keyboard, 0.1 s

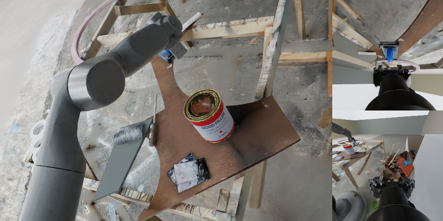R 374 563 -122, 4 59 81, 100 1 -6, 101. L -356 610 880, -40 52 75, -85 10 -51, 69. Camera 706, -38 71 59, 89 46 0

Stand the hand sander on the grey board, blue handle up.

L> d1 f1 w2 x1
